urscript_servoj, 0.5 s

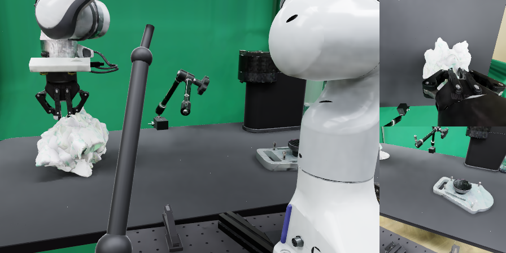R joints 15 38 31 -95 -21 127 52, 500 450 134, -4 0 -100, -1 100 0, 14. Camera -428 332 380, 94 -22 -27, -23 -97 2
servoj([0.2606, 0.6695, 0.5480, -1.6632, -0.3652, 2.2086, 0.9133])
rq_move(211)

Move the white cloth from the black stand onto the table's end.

servoj([0.4424, 0.8886, 0.4664, -1.4327, -0.4438, 2.2317, 1.0194])
rq_move(255)
